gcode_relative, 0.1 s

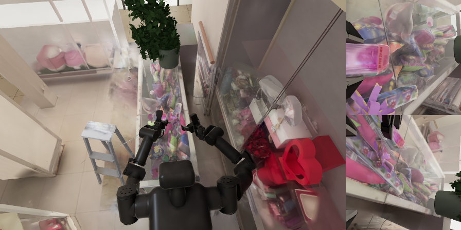R 596 -135 100, 77 35 -53, 42 -91 1, 106. L 672 59 37, 75 -18 -63, -23 -97 0, 54. Camera -114 11 1312, 54 -3 -84, -9 -100 -3

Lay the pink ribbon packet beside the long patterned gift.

T1 G91 G1 X0.0 Y0.0 Z0.0 A0.0 B0.0 C0.0 S106.6
T2 G91 G1 X5.5 Y-1.3 Z-7.5 A0.0 B0.0 C0.0 S13.4
